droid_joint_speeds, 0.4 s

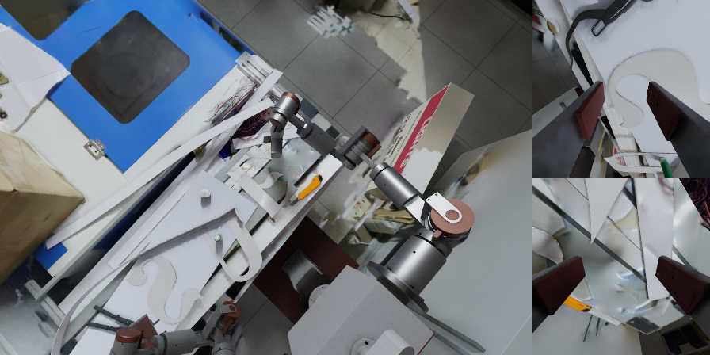R joints 151 -76 -112 -62 29 119 -27, 563 -332 79, -2 -2 -100, 66 -75 0, 73. L joints -118 -102 72 -116 28 137 -45, 385 518 104, 0 0 -100, 98 -21 0, 44. Camera 365 -59 1271, 11 -11 -99, -72 -69 0

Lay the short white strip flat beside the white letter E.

[-0.01, 0.26, 0.02, 0.14, 0.04, -0.15, -0.82, 0.14, 0.00, 0.00, 0.00, 0.00, 0.00, 0.00, 0.00, 0.47]
